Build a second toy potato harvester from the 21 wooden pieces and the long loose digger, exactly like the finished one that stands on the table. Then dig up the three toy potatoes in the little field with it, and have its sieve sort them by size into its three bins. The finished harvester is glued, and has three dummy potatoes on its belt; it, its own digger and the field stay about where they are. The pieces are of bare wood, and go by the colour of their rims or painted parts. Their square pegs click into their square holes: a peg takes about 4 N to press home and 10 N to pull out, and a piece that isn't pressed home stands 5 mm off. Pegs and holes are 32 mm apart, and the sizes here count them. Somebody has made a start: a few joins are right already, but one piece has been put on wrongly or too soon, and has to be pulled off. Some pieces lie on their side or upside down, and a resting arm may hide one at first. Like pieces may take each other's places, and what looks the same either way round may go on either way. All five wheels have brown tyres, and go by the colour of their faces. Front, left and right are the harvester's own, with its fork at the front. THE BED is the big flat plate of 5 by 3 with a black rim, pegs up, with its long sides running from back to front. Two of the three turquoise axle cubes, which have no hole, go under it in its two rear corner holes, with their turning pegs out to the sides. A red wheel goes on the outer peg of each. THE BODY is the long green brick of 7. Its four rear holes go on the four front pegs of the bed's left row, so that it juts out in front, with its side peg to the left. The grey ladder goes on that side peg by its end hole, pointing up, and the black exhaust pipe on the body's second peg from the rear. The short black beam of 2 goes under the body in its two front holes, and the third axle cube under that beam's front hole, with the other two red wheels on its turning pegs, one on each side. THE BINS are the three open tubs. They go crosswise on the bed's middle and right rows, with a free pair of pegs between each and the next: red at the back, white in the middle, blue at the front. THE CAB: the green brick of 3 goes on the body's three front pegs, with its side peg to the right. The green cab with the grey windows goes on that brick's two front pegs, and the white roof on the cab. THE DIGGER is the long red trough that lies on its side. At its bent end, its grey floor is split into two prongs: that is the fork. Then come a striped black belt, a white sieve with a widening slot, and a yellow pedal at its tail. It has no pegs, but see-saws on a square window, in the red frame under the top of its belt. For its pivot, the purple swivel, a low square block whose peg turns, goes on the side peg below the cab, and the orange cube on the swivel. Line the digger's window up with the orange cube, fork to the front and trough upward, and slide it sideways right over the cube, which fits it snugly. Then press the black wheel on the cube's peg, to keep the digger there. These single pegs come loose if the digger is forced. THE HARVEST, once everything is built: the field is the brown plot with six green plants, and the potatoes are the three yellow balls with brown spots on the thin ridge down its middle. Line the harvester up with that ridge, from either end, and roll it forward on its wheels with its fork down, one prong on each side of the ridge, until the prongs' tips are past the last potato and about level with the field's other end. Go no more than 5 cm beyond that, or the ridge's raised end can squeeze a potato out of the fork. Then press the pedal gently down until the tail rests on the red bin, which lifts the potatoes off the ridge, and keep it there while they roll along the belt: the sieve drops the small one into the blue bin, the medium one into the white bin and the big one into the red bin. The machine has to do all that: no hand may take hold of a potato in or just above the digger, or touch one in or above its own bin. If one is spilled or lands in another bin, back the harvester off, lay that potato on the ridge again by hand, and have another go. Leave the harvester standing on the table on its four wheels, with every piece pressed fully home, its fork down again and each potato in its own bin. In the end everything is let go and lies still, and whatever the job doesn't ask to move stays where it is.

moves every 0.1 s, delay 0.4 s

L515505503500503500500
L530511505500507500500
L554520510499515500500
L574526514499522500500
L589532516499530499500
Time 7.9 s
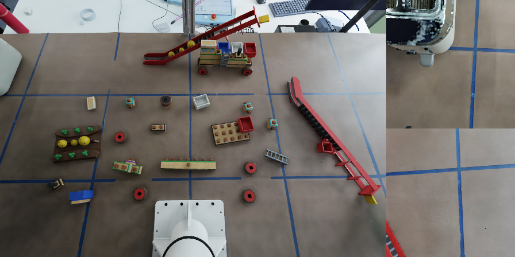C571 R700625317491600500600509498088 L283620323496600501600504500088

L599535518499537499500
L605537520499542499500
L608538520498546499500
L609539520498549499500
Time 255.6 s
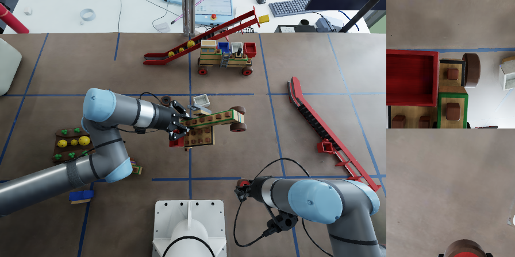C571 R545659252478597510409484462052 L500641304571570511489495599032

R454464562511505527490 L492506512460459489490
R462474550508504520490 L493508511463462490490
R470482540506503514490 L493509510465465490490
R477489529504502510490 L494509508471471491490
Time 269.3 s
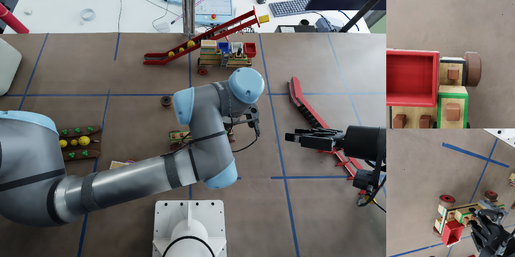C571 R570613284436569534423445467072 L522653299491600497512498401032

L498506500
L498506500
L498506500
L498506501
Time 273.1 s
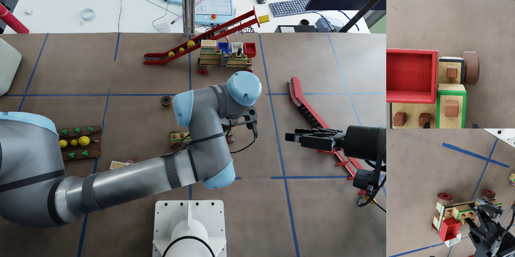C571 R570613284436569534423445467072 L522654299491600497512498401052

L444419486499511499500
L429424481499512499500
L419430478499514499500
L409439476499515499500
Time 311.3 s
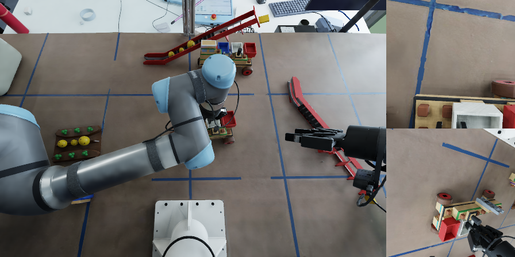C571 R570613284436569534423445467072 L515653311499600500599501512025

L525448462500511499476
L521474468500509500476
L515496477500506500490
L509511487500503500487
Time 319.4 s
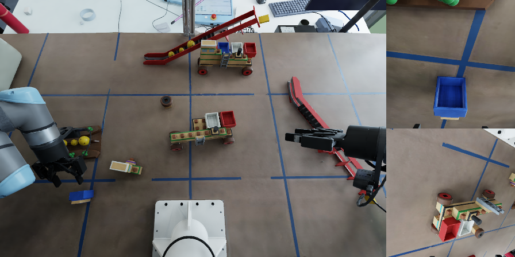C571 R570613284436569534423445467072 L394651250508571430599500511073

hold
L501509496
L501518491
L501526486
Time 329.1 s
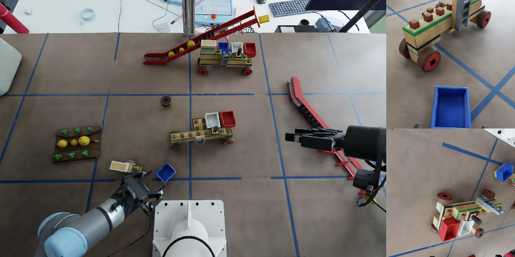C571 R570613284436569534423445467072 L468661255545577544570500429073

L500483519473499528463
L501488519477499524477
L502493515482499517491
L501501512487499513492
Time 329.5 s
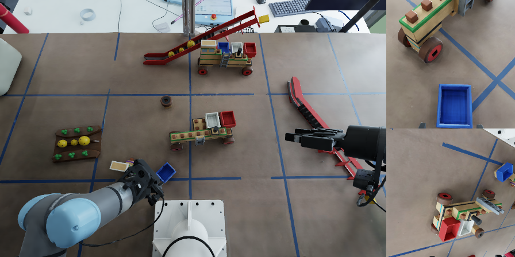C571 R570613284436569534423445467072 L467657258526593525569500428054

L501502508491499509500
L501503505495499506500
L500503503497500503500
L500502502
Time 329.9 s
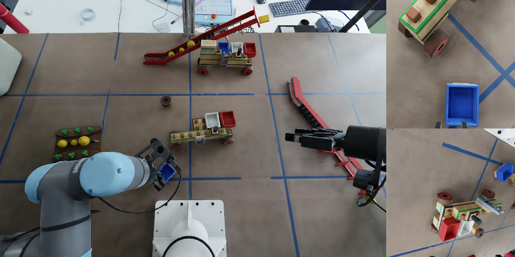C571 R570613284436569534423445467072 L468653262505600504570500428024

L499502501
hold
hold
hold
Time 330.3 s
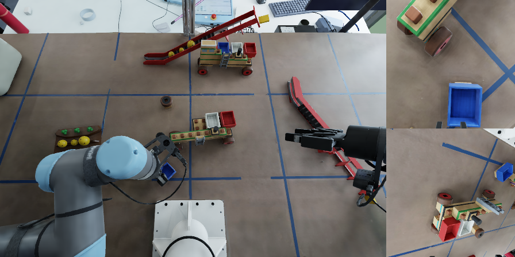C571 R570613284436569534423445467072 L468654263500600500570500429025

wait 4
L503509503
L505519506
L507528507
L508534508
L506537506
L504538505
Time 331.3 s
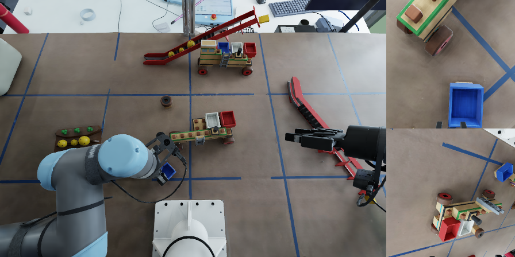C571 R570613284436569534423445467072 L468655264500600499570500428025

L503531503
L502525501
L502516500
L501510499
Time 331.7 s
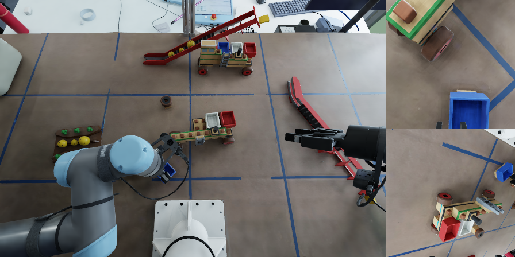C571 R570613284436569534423445467072 L469663266500600500570500429025

L501505499500500500476
L501502499500500500476
L501501498500500500476
L501500498
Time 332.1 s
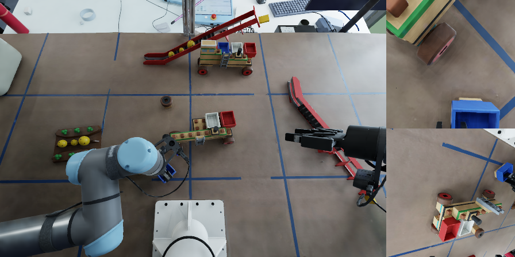C571 R570613284436569534423445467072 L469669266500600500570500429025

L501500498500500500487
hold
hold
hold
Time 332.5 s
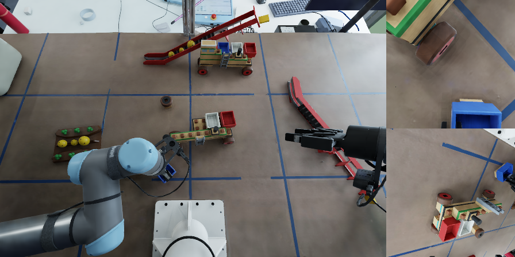C571 R570613284436569534423445467072 L469669266500600500570500429005

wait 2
L500486499500499500496
L500473500500498500496
L502449503500493500496
L505429507500489500496
L509414514500483500496
L512404518500478500496
L517402526500474500496
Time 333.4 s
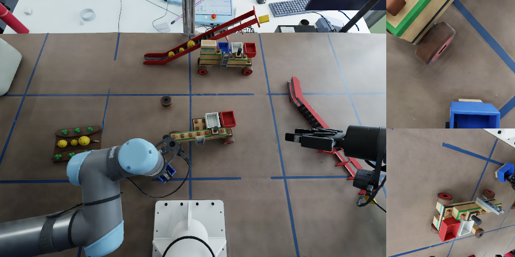C571 R570613284436569534423445467072 L470666266500600500571500429005

L521402533500471500496
L529412545500469500496
L536421556500468500496
L544444567500467499496
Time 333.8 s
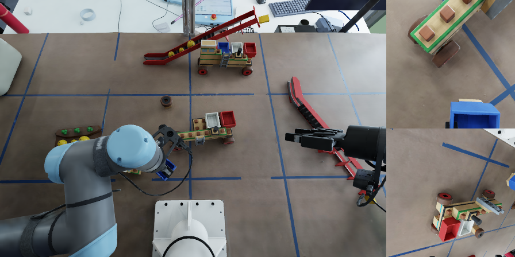C571 R570613284436569534423445467072 L472646269499600500580500440005

L549465576500467500496
L550495577500467500496
L550519577500468500496
L543540566500471500496
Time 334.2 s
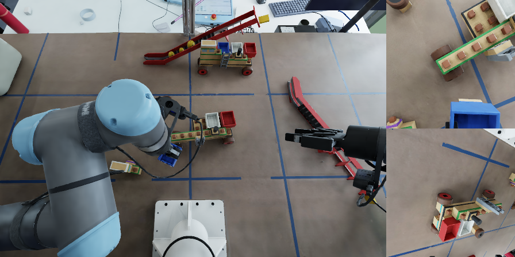C571 R570613284436569534423445467072 L478628278499600500592500460005

L536556556500474500496
L526560542500479500496
L519561531501483500496
L512551521501487500496
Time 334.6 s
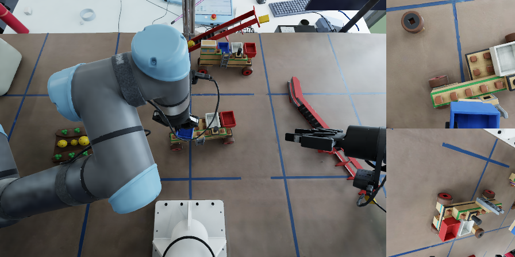C571 R570613284436569534423445467072 L492626298499600499599501489005

L507542514501491500496
L504533507500494500496
L503526504500496500496
L501517502
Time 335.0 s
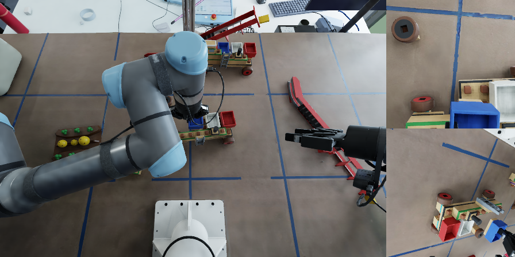C571 R570613284436569534423445467072 L498638307499600499600501505005

L501511501
L500506500
L500503500
hold
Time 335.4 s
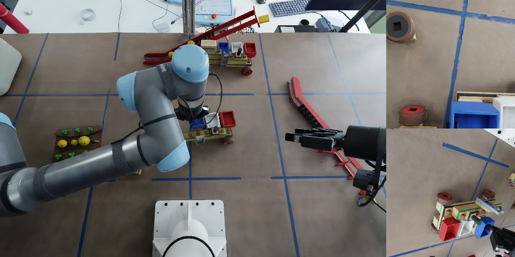C571 R570613284436569534423445467072 L499648309499600500599501511005

hold
hold
hold
L499504498
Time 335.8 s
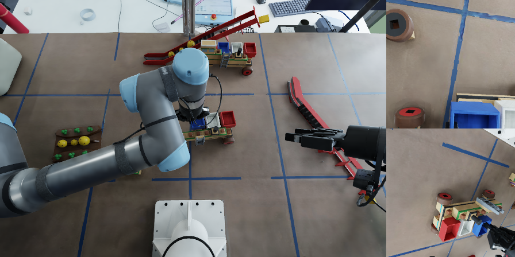C571 R570613284436569534423445467072 L499649309499600500599501512005

L499509497
L499508497
L499507497
L499504498
L499502499
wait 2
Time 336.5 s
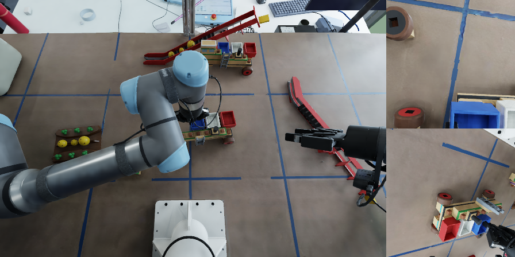C571 R570613284436569534423445467072 L499651309499600500599501512005

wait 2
L501500500
L501501500500499499496
hold
L501502500
L500502500
L500502500
L500502500
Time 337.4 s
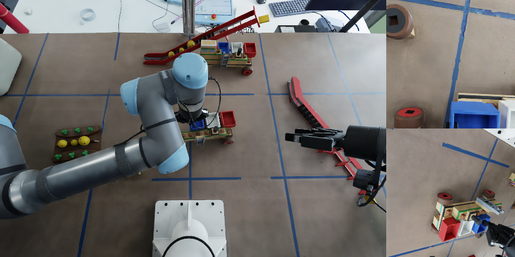C571 R570613284436569534423445467072 L499651309500600500599500512005

L500502500
L500503500
L500503500
L500503500
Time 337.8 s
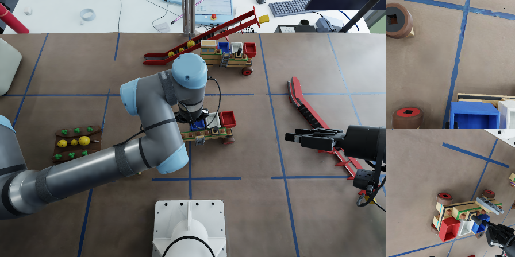C571 R570613284436569534423445467072 L499652309500600500599500513005

L500503500
L500502500
hold
hold
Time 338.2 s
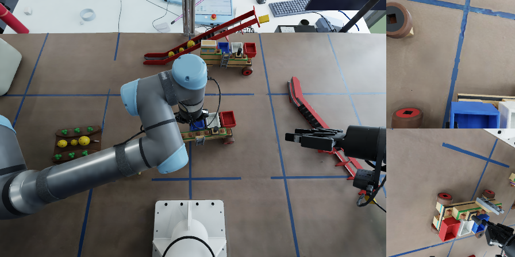C571 R570613284436569534423445467072 L499653309500600500599500513005

hold
hold
L500501500
L500502500
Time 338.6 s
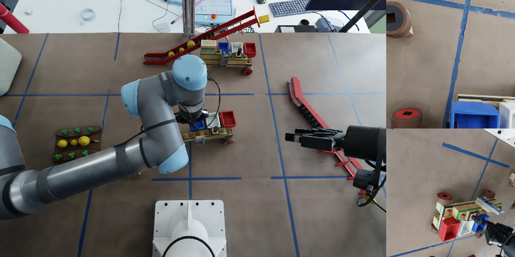C571 R570613284436569534423445467072 L499653309500600500599500513005

L500503500
L500502500
L500503500
L499503500
L499504500
L499504500
L498504500
L498505500
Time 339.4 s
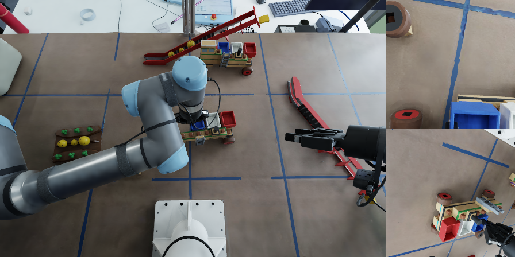C571 R570613284436569534423445467072 L499654309500600500599500513005

L498504500
L498503500
L498503500
L498502500
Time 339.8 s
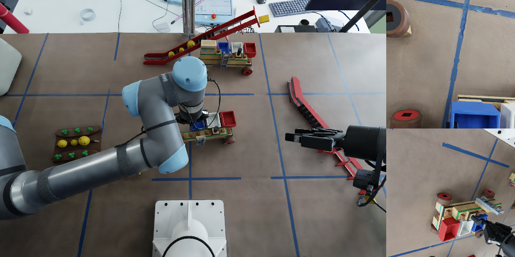C571 R570613284436569534423445467072 L499654309501600500599499513005

L499502500
L499502500
L499502499
L498501499
L498501499
L499501500
hold
L499500500500500501520
L499501500500500501520
L499501500500500501520
L499501500500500501520
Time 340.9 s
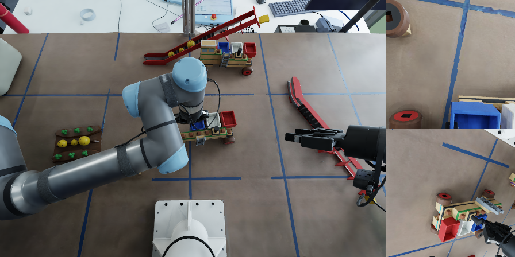C571 R570613284436569534423445467072 L499655309501600500599499513005

L500500500500500500511
hold
hold
hold
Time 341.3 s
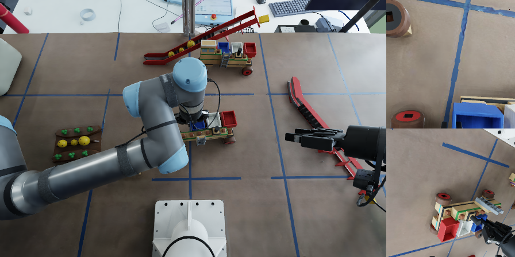C571 R570613284436569534423445467072 L499655309500600500599500513025

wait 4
L500490500
L500480500
L497469502500503500540
L495459506500506500540
L483462520500519500540
L471469532500531500540
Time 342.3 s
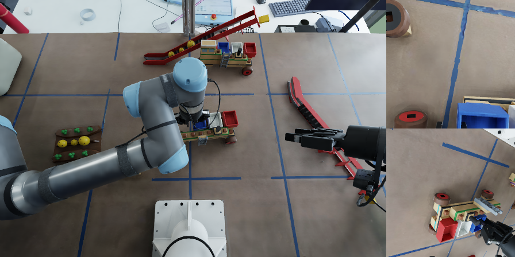C571 R570613284436569534423445467072 L499654309500600500599500513025

L463479540500542499536
L457488545500549499522
L455495545500554499509
L456499545500556499508
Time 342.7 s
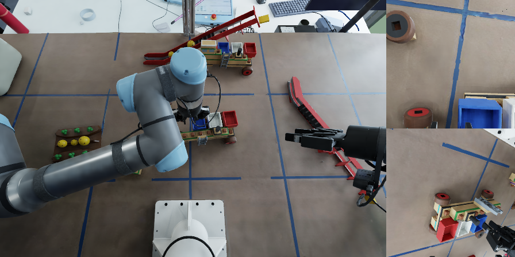C571 R570613284436569534423445467072 L497646311499600500600501504050

L456504544500556500500
L456507544500555500500
L459509542500550500500
L461511540500545500500
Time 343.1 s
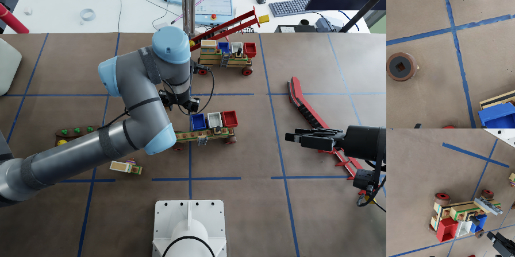C571 R570613284436569534423445467072 L487644321500600500593500463072

L467512534500536500500
L472512529501529500500
L478512523501521500500
L483511518501515500500
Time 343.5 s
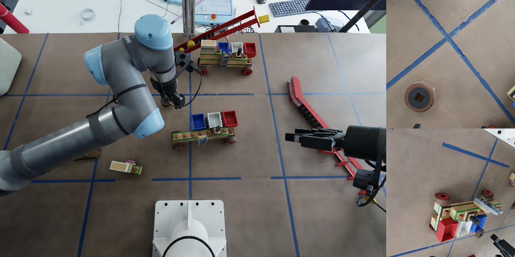C571 R570613284436569534423445467072 L477646331500600499568500427072

L489508512500510500500
L493505508500506500500
L496502505500503500500
L497500504
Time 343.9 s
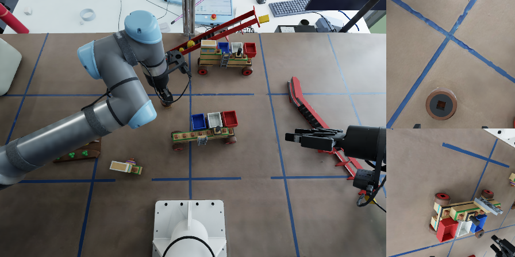C571 R570613284436569534423445467072 L470649337500600500549500413072

L498499503
L499499502
L499499502
hold
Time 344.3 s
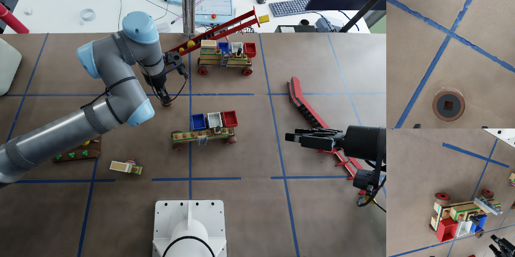C571 R570613284436569534423445467072 L469651338500600500545500411072

hold
hold
hold
hold
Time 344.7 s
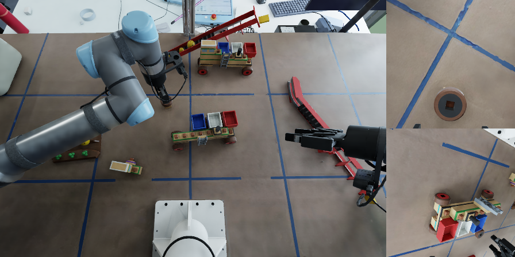C571 R570613284436569534423445467072 L469651339500600500545500411072

L504510501
L507519503
L509529504500499500500
L512535503
L510538502
L508539501
L505532500
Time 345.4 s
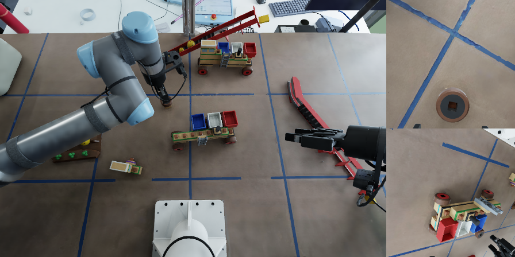C571 R570613284436569534423445467072 L469653340500600500545500411072

L504525499
L503516498
L503510498
L503505498500500499460
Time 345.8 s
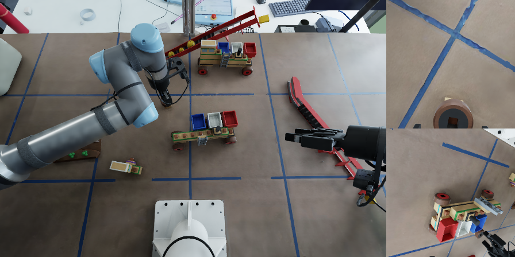C571 R570613284436569534423445467072 L470662341500600500546500411072

L503503498500500499460
L503501498500500500460
L502501498
L502501498500500500460
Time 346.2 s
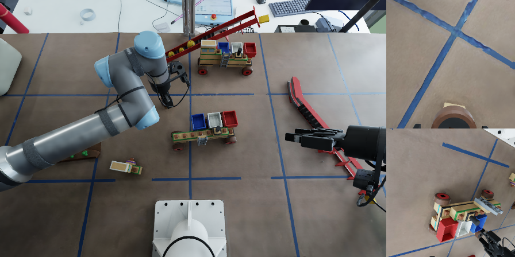C571 R570613284436569534423445467072 L471666341500600500546500411072

L501501498500500500460
L501501498500500500460
L501501498500500500460
L501501498
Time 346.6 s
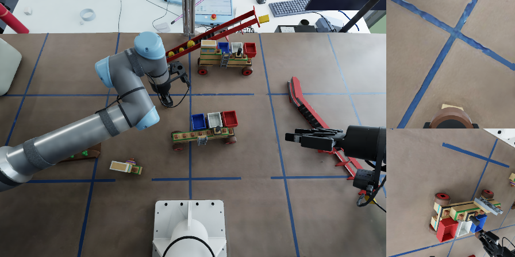C571 R570613284436569534423445467072 L471666341500600500546500411052

L501501498
L501501498
L501501498
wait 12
R493505511496503502474 L503489498501501498490
R485510522492506504474 L506477499502502497490
R474518540483512509474 L525466500507505488490
R464524554475517514490 L542456502513509480490
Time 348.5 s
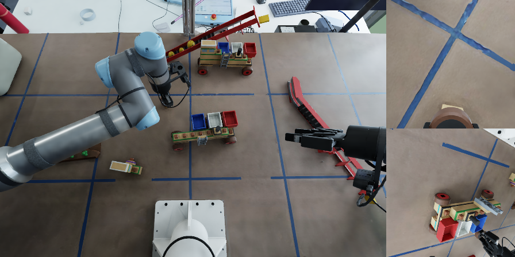C571 R570613284436569534423445467072 L471666341500600500546500411052

R458527563467522517481 L557455504520512472490
R455529568462525520500 L568457505525515467490
R455528568458527520500 L572462502526515466490
R456527567456528520500 L572466501527515467490
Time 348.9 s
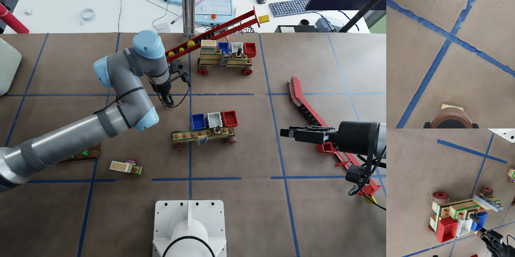C571 R566616290435569532424439477050 L474661340505600503544500410052

R457526565455528519500 L565471501524513471490
R457526563453528518500 L559475501521510475490
R456526563453528517500 L546482501516507482490
R456527563452527516500 L537486500512505487490
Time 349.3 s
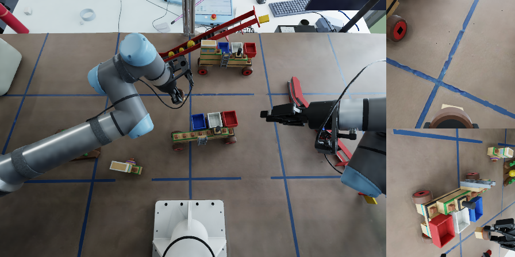C571 R556623306430567524434426514046 L490652342532592520534509406052

R455528563453526514500 L529489500509504491490
R455528562455524512500 L523491500507503494490
R457526557460520510500 L516494500504502496490
R460525551466517508500 L511496500503501497490
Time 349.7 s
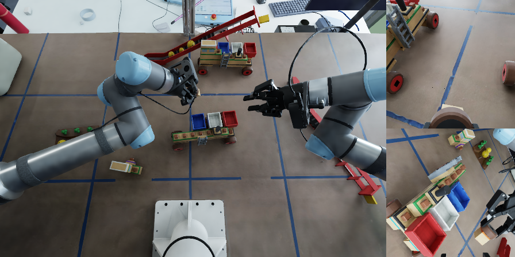C571 R545630321424564515453431556046 L504646342551580531529518406052

R466520541474513506500 L506497500
R472517531481510504500 L504498500
R478513522487507503500 L502499500
R483510516490505502500 L502499500
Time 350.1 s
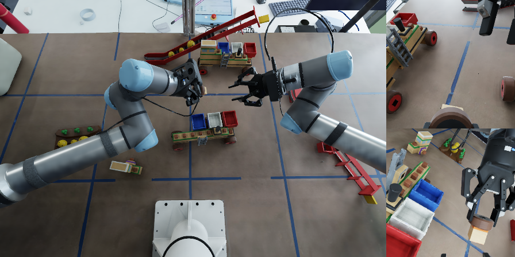C571 R536636333421561508471450582046 L508645342555576534528522406052

R488507511494503501500
R492504507496501501500
R496502504
R498500502
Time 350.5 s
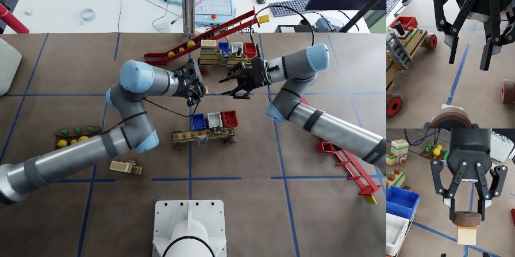C571 R528641342419559505481466592046 L509645342556575535528522407052

hold
hold
hold
hold
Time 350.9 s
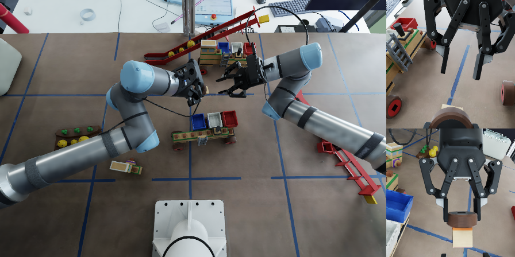C571 R526643343419558504482469594046 L510644342557575535528522407052

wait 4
R490504499
R481507498
R472511497
R465515496
R465518497
R465520498
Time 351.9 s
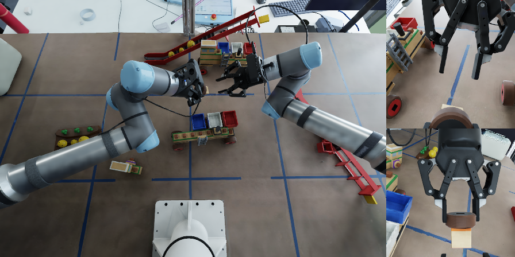C571 R526642344419558504482469594046 L510644342557575535528522407052

R472518499
R478514499
R485510498
R491506498
